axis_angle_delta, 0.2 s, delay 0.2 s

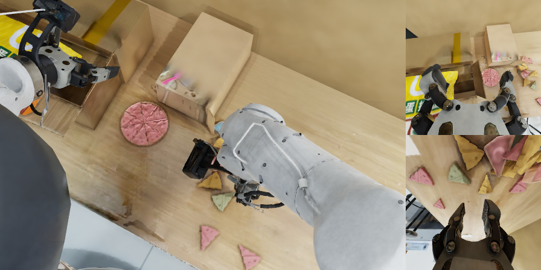R 419 -119 52, 1 -9 -100, 100 6 0, 40. L 465 253 215, 82 -10 -56, -12 -99 0, 120. Camera 154 -152 965, 33 18 -93, 48 -88 0

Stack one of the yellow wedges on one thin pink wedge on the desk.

right position: 1.9 1.2 -0.4; rotation: 0.18 0.06 0.98 16.2; gripper: 4.1
